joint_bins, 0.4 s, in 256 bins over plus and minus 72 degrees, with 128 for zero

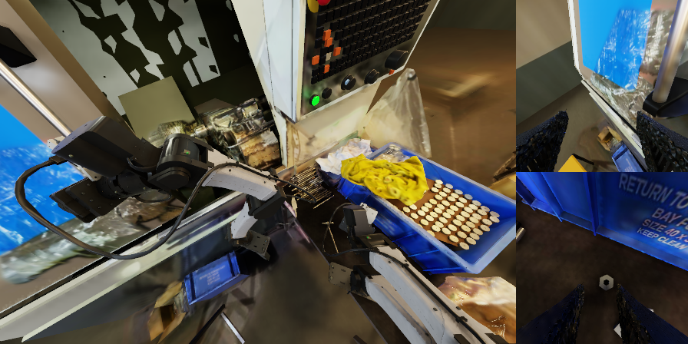R joints 25 53 13 -18 24 34, 219 -205 35, 61 -16 -78, -28 -96 -2, 38. L joints 124 56 108 -63 12 24, -93 424 531, -38 91 -19, 88 29 -37, 76. Camera -81 -3 733, 50 36 -79, 36 -91 -18

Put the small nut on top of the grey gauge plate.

127 128 128 128 127 127 101 128 128 128 128 128 128 206
